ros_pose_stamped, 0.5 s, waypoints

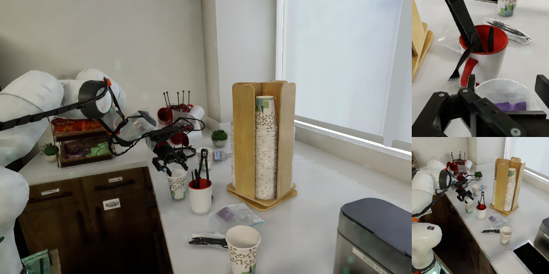R 557 244 129, 4 -89 -46, -100 -5 0, 73. Camera 154 -568 527, 54 80 -28, 82 -57 -6
pose: {position: {x: 0.5573, y: 0.2436, z: 0.1289}, orientation: {x: 0.618, y: -0.589, z: 0.376, w: 0.360}}
gripper: {position: 0.0734}

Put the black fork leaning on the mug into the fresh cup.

pose: {position: {x: 0.5626, y: 0.2448, z: 0.1841}, orientation: {x: 0.593, y: -0.651, z: 0.373, w: 0.294}}
gripper: {position: 0.0338}
